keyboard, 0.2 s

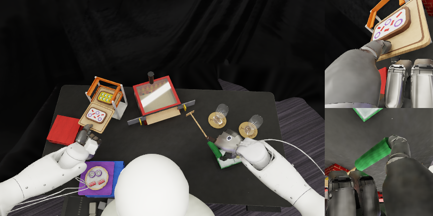R 238 1034 331, -5 99 12, 49 13 -86, 80, tips -59 -53 202, -59 -148 199, -28 -76 99, -8 -78 93, 10 -84 81. L -320 975 417, 27 7 96, 3 100 -8, 4, tips -38 93 193, -37 104 193, -19 77 101, 2 79 94, 20 86 84. Camera 1165, -1 89 46, 100 1 0

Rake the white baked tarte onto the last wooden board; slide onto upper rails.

R> x43 L> a19 r3 w9 q2 x4
